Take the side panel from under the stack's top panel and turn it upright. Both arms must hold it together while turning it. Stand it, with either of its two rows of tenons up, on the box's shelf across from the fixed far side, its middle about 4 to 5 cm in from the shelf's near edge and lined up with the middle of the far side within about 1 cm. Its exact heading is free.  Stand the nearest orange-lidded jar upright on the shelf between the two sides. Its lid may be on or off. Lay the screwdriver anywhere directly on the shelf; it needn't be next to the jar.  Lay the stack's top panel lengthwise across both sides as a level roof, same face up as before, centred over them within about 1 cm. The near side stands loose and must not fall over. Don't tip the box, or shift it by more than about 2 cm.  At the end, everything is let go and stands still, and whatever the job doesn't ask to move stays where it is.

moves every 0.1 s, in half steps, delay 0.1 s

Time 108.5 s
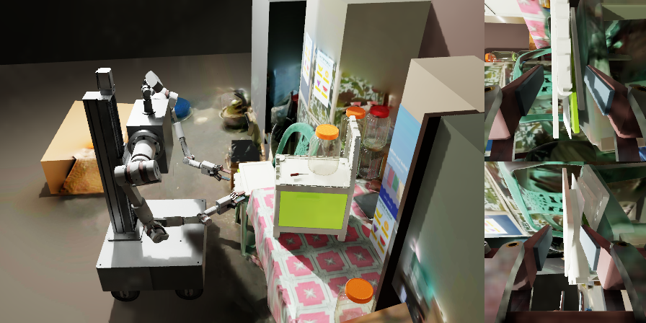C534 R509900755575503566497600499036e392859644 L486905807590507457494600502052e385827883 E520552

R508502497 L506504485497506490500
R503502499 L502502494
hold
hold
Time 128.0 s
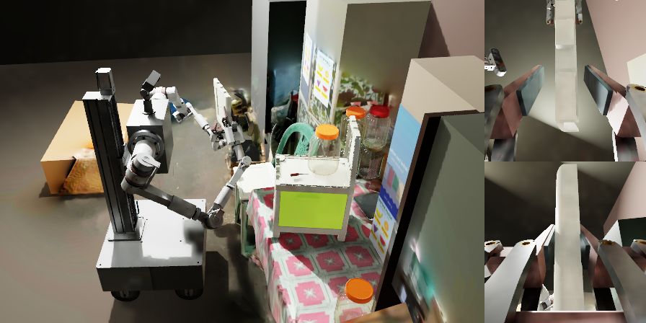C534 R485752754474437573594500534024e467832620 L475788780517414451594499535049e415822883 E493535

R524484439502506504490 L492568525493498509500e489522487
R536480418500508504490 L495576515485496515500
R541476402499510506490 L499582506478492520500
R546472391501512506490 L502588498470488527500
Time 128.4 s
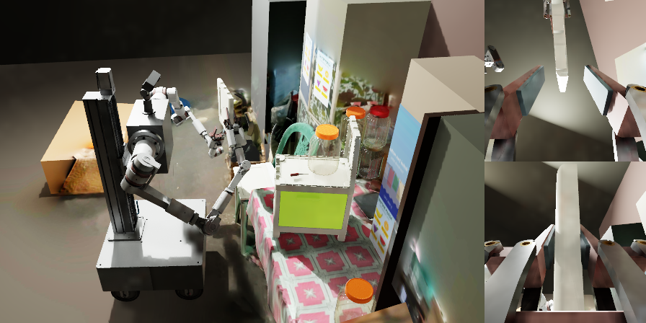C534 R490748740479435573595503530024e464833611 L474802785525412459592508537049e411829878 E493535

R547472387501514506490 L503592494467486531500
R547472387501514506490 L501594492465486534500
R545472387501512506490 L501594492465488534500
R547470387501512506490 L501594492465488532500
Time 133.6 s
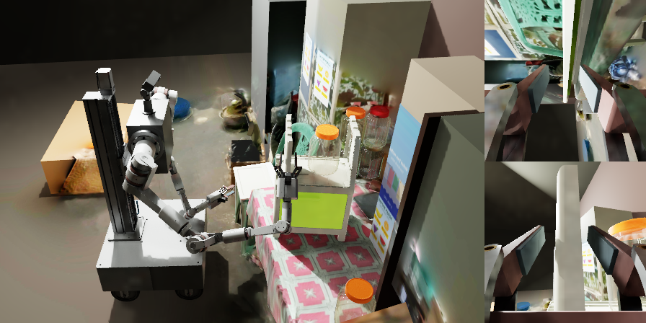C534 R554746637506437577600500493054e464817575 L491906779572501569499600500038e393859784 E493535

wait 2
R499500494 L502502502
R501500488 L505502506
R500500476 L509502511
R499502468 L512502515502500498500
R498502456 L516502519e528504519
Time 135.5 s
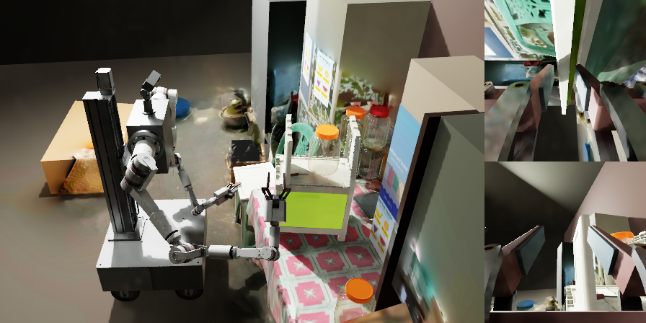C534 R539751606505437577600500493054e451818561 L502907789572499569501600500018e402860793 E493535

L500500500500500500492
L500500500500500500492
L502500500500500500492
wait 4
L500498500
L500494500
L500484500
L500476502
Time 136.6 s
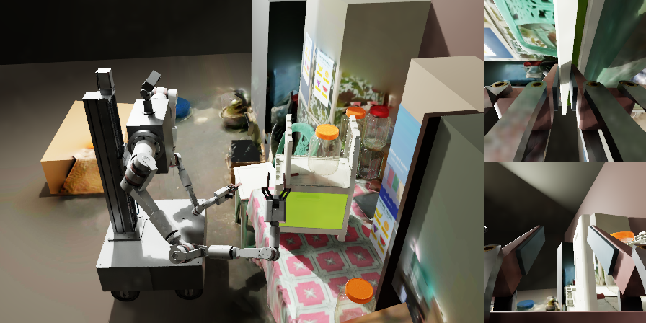C534 R539751606505437577600500493054e451818561 L502906789572499569500600500010e401860794 E493535

L500460502502506498492
L502446500504512496492
L504432502505518491492
L506420503505522489492
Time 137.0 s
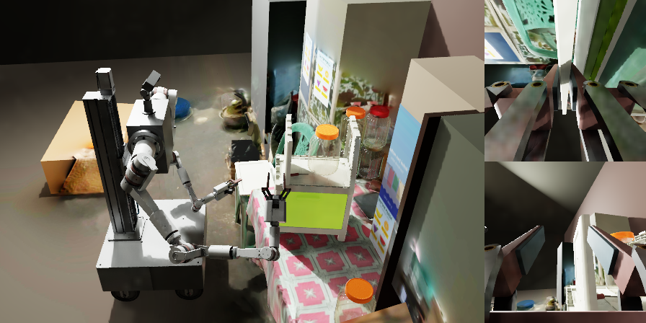C534 R539751606505437577600500493054e451818561 L503897789576496565503600503010e397861802 E493535

L509408505507528487492
L513400505509534487492e460494606
L515396507511536487492e461486608
L513394511511534485492
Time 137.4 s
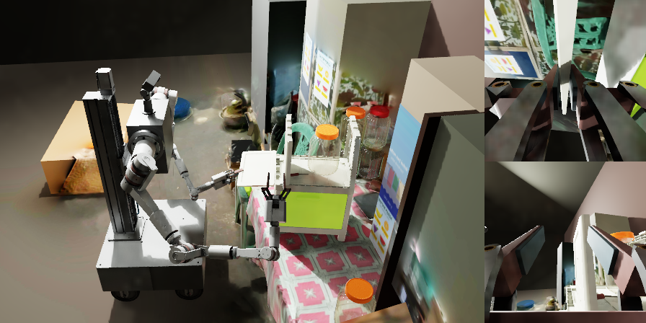C534 R539751606505437577600500493054e451818561 L505877788588486545513599507010e392861823 E493535

L521390510511536485492
L525388510511536485492e495460615
L527388507511536485492e497454607
L527388511511536485492
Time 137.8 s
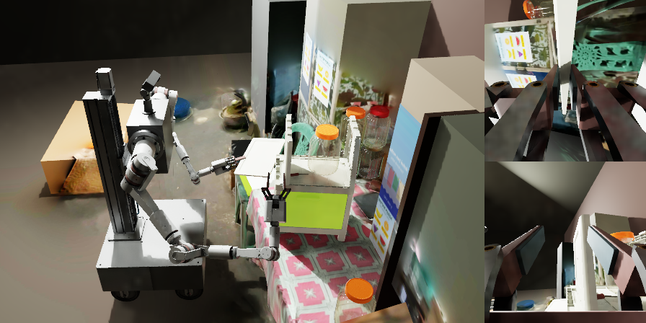C534 R539751606505437577600500493054e451818561 L510854789595474518525596509010e391853848 E493535

L531386509511536485492
L535384507513536485492e537426605
L537380504510536483492e540418597
L539382506511534485492
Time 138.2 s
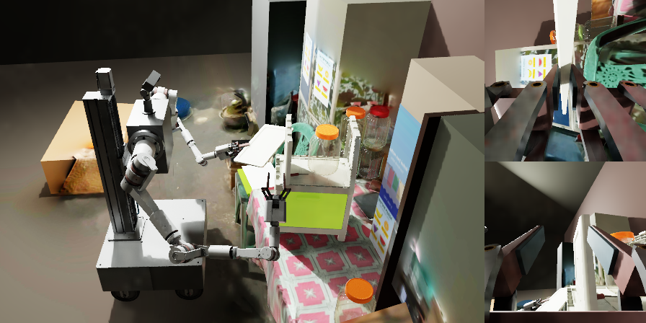C534 R539751606505437577600500493054e451818561 L517831790593464489537593507010e398838870 E493535

L540378500511534489492
L538374496511534491492
L535370488508530497492
L533370485508528503492
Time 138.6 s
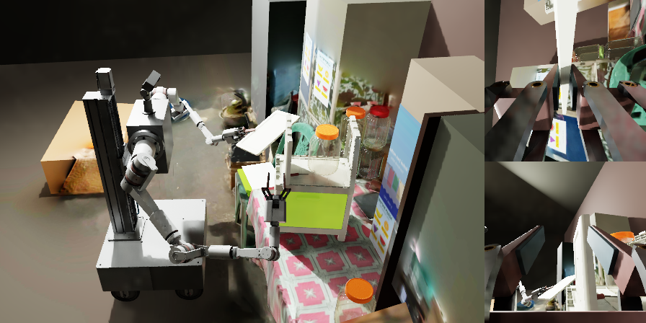C534 R539751606505437577600500493054e451818561 L525806789584460464544590502010e410816888 E493535

L528366477507526509492
L528362475505524514492
L523360472504524516492
L523360470506522516492
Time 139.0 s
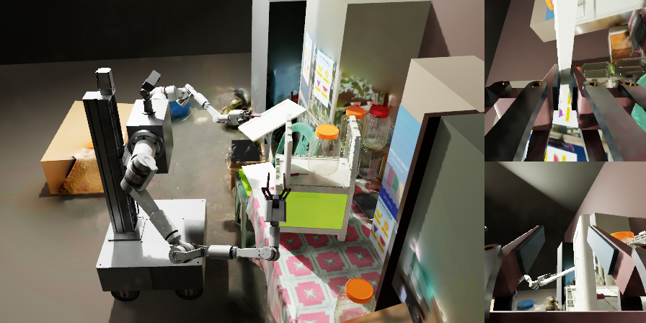C534 R539751606505437577600500493054e451818561 L531780784579470447534594498010e417793898 E493535

L525358467506522518492
L527358467506522518492
L527354469504520516492
L529354467502520516492
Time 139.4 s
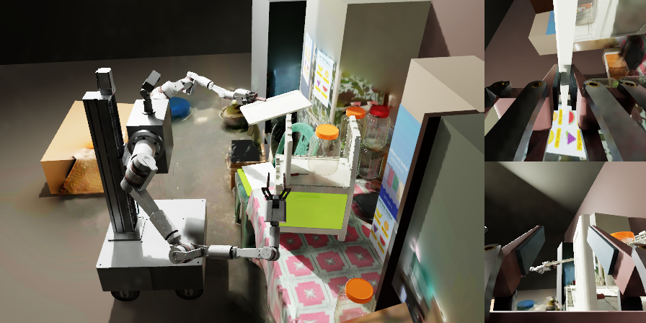C534 R539751606505437577600500493054e451818561 L537753777573485433518598498010e425773900 E493535

L530362461502520516492
L532370457503520514492
L533394445503516512492
L536410434501514510492
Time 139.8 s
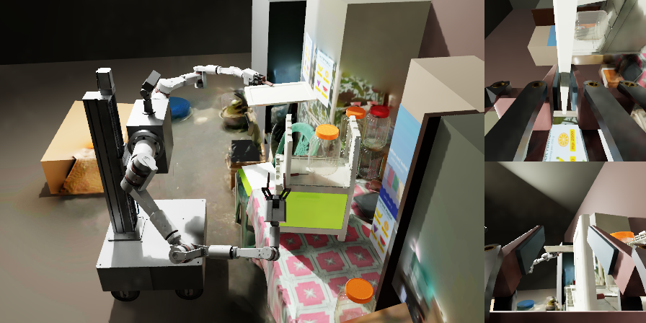C534 R540751606505437577600500493054e451818561 L544728768564496423505600499010e439761894 E493535

L538438420501512506492e594484432
L542458412500508504492e597506422
L543480403500506502492
L544490397
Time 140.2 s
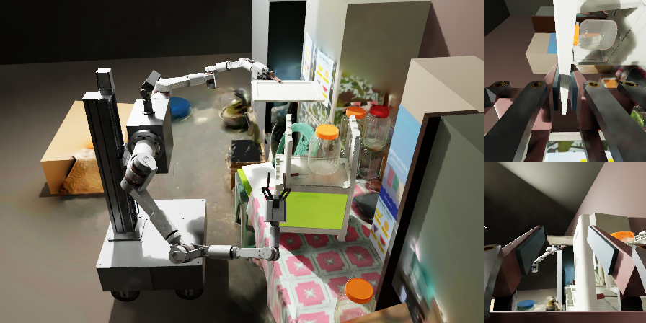C534 R540751606505437577600500493054e451818561 L553718752558501419499600500010e457757879 E493535

L544500393500504500492
L544498393498506500492e576528398
L544498393
L544500393498504500492
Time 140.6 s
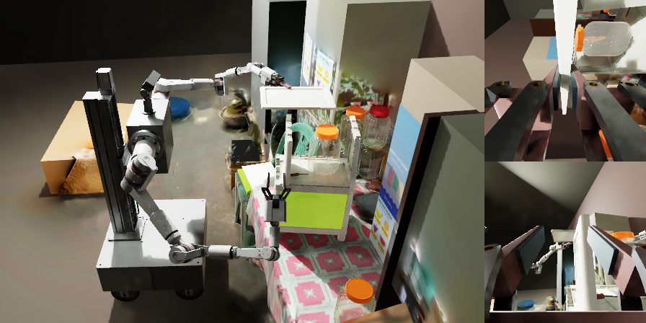C534 R540751606505437577600500493054e451818561 L563718730556501417500600500010e474761860 E493535

L544502393e555522386
L544500393500504500492e548524379
L544500393
L544500393498504500492
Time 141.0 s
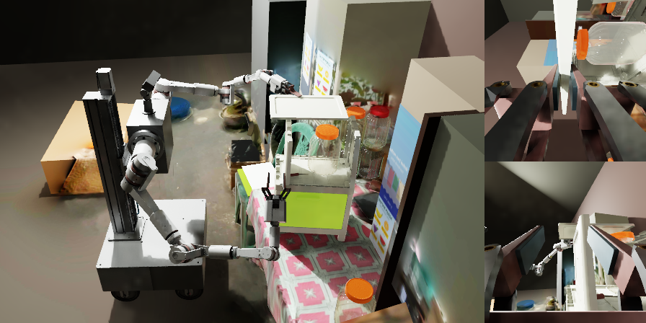C534 R540751606505437577600500493054e451818561 L573719709555501416500600501010e484764836 E493535

L540500400498506500492e524512375
L539504406e516514376
L532506420
L524506433
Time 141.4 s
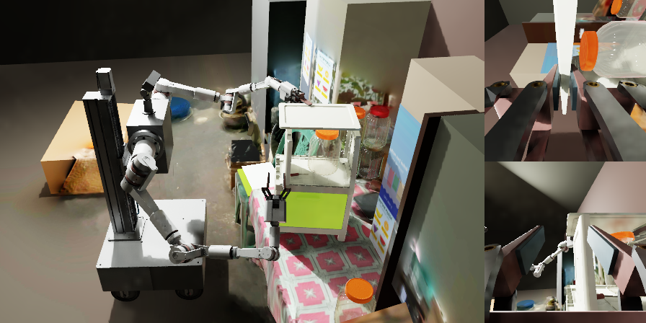C534 R540751606505437577600500493054e451818561 L582720689553500415501600501010e489766813 E493535

L516504454500502500492
L509506469
L505506485
L501504494e498514482
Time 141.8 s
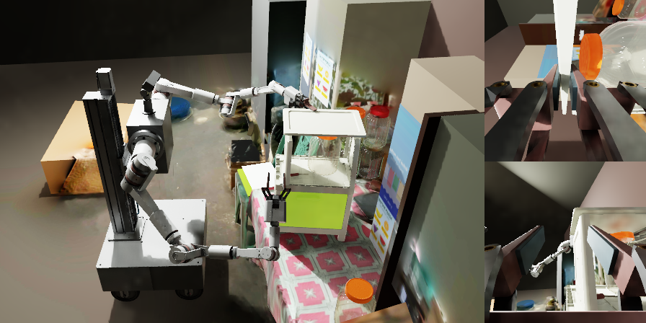C534 R539751606505437577600500493054e451818561 L586722681552500415501600501010e489765802 E493535

Le499512488
hold
hold
hold
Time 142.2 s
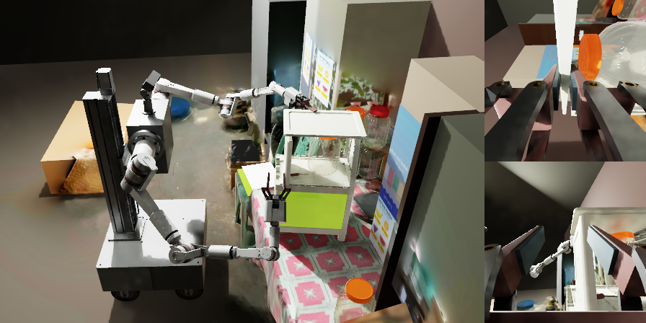C534 R539751606505437577600500493054e451818561 L586722680552500414500600501010e489767800 E493535

hold
L500504500
L500506500
L500514500498502502492
L502520498
L504522498
L502520498
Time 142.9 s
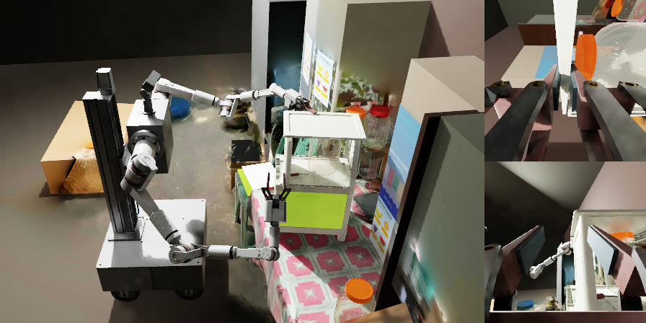C534 R539751606505437577600500493054e451818561 L586725680551500414500600500010e488769800 E493535

L500516500
L500514500
L500510500
L500506500e497512490
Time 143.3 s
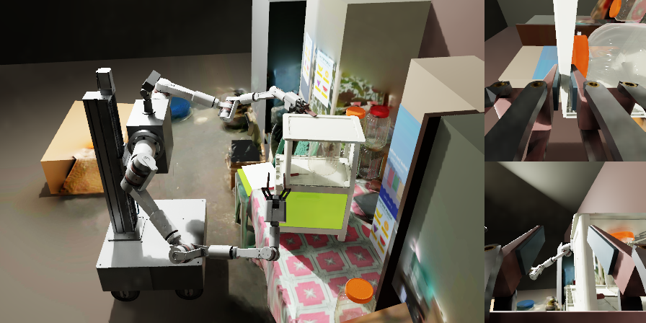C534 R539751606505437577600500493054e451818561 L586728679551500414500600500010e488771800 E493535

Le497510490
hold
hold
hold
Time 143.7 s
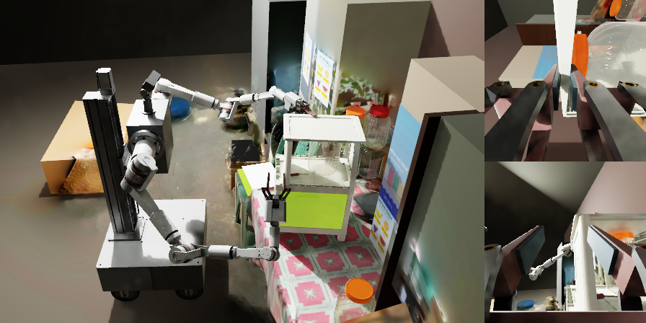C534 R539751606505437577600500493054e451818561 L586728680551500414500600500010e488773799 E493535

L500502500500500502540
L500502500500500502540
L500500500502500498540
L500500500500500498525
L500500500500500500512
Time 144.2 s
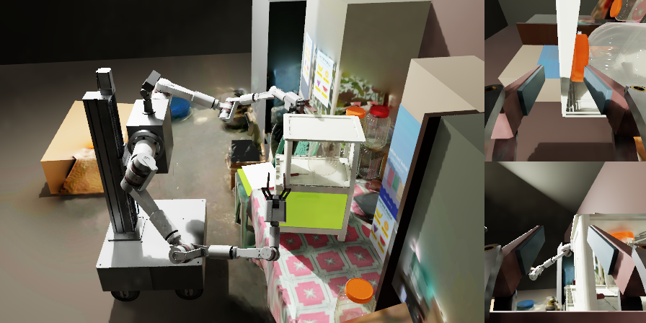C534 R539751606505437577600500493054e451818561 L586728680551500414499600499052e488772799 E493535

L500502500502500500505
hold
hold
hold
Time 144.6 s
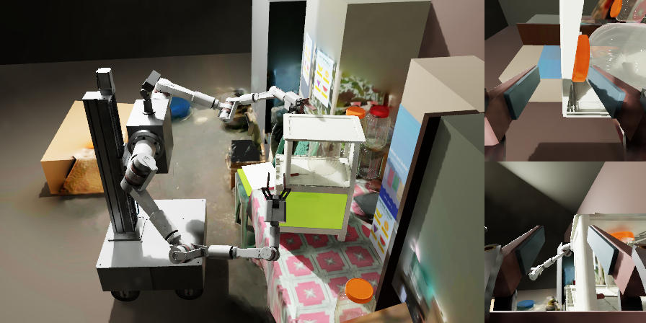C534 R539751606505437577600500493054e451818561 L586727680551500414499600499060e488772799 E493535

L497500506
L493500511
L488502521
L483502532
L476504545
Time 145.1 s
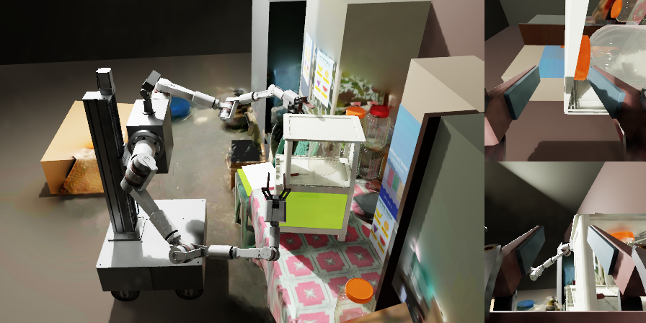C534 R539751606505437577600500493054e451818561 L584726683551499414499600499060e488774803 E493535

L471504551
L468510561e491544551
L463512568e487552552
L464512564
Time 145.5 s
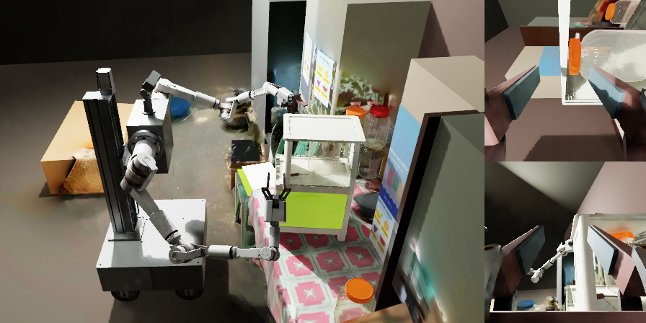C534 R539751606505437577600500493054e451818561 L577728694551500414499600500060e487780814 E493535

L468510559
L478510542
L487508527
L493504513e496520498
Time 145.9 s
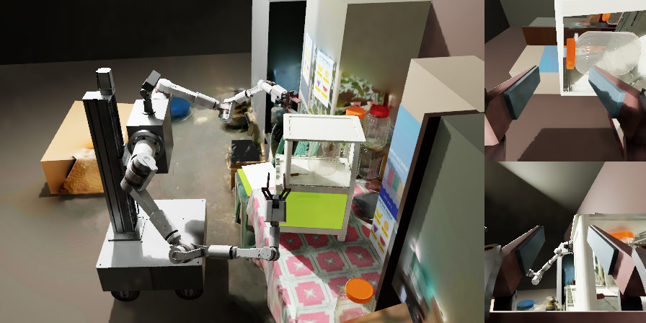C534 R539751606505437577600500493054e451818561 L571730704551500414499600499060e485786823 E493535

L498502504e497516490
hold
hold
hold
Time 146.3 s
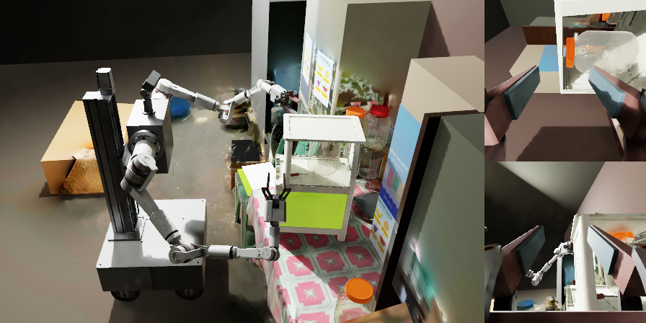C534 R539751606505437577600500493054e451818561 L571730706551500414499600499060e484788823 E493535

hold
hold
hold
hold
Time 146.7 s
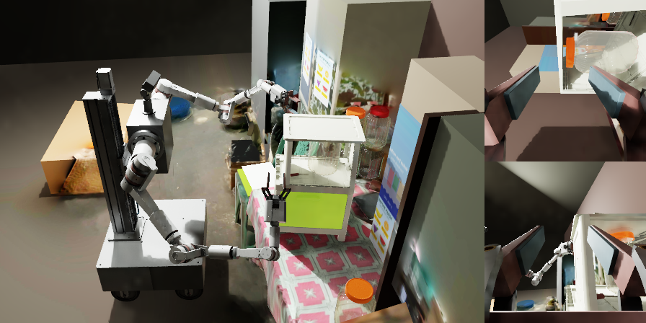C534 R539751606505437577600500493054e451818561 L571730706551500414499600499060e484788823 E493535

hold
hold
hold
hold
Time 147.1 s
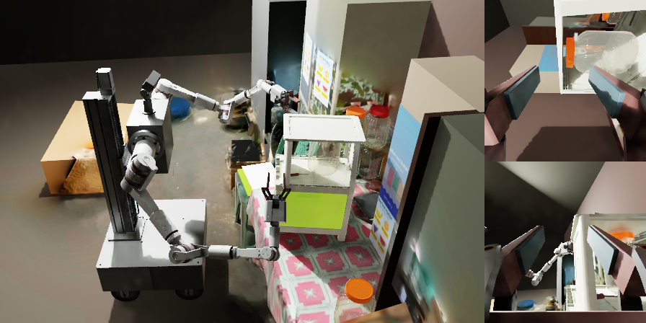C534 R539751606505437577600500493054e451818561 L571730706551500414499600499060e484788823 E493535

hold
hold
hold
hold
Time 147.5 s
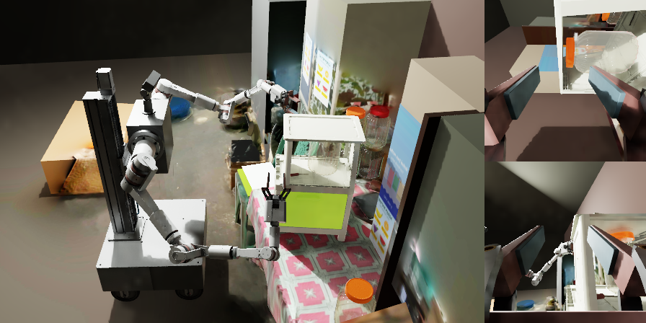C534 R539751606505437577600500493054e451818561 L571730706551500414499600499060e484788823 E493535

done
